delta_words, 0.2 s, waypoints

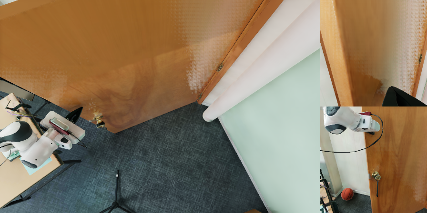R -396 1189 224, 46 42 78, 86 2 -52, 0. Camera 1527, 0 98 20, 100 0 0

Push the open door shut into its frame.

R left 35 down 3 away 87 tipnear 3 ccw 3
